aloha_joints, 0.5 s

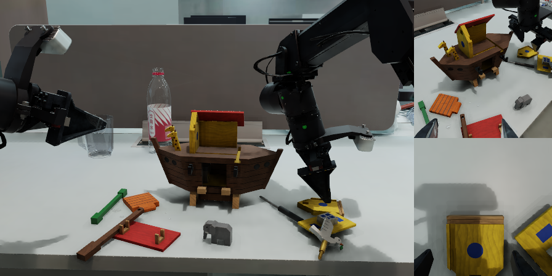R joints 21 133 115 -80 18 124, 411 -206 42, -6 -33 -94, -98 20 -1, 64. L joints -15 38 23 -4 25 11, 254 161 199, 71 -63 -32, -66 -75 -2, 51. Camera -223 -18 306, 96 4 -26, 4 -100 0
[-0.261, 0.655, 0.406, -0.077, 0.433, 0.188, 0.58, 0.362, 2.329, 2.003, -1.392, 0.311, 2.162, 0.73]

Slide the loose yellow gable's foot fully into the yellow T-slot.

[-0.261, 0.655, 0.406, -0.077, 0.434, 0.189, 0.56, 0.361, 2.339, 1.970, -1.353, 0.310, 2.161, 0.71]
